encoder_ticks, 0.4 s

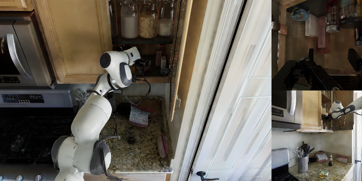R joints -11 16 -6 -76 -30 151 36, 788 -252 657, 75 -49 -44, 55 84 0, 64. Camera -247 -249 1290, 77 3 -64, 4 -100 0
1925,2232,1978,1184,1711,3764,2453,64

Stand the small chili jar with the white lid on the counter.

1927,2252,1980,1206,1727,3756,2447,64
